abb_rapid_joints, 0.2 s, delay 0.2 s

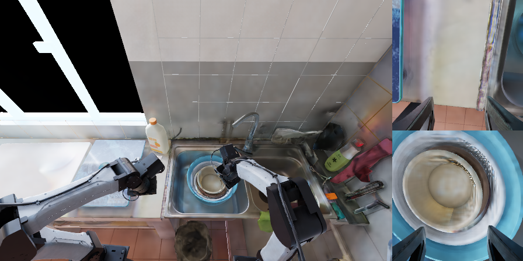R joints 21 100 61 -34 -1 72, 339 -173 208, 27 12 -96, -73 -62 -28, 61. L joints -42 82 63 -62 -13 -51, 227 157 292, 27 6 -96, 18 -98 -1, 50. Camera -54 -65 964, 68 5 -73, 7 -100 0
T_ROB_R: MoveAbsJ [21.4,100.1,61.1,-33.9,-1.2,72.2], vmax, fine, tool0;
T_ROB_R: g_MoveTo 60.8;
T_ROB_L: MoveAbsJ [-42.0,81.5,62.8,-62.0,-13.1,-51.1], vmax, fine, tool0;
T_ROB_L: g_MoveTo 49.8;

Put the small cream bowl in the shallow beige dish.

T_ROB_R: MoveAbsJ [22.3,94.4,74.5,-61.2,0.5,72.2], vmax, fine, tool0;
T_ROB_R: g_MoveTo 69.7;
T_ROB_L: g_MoveTo 50.3;
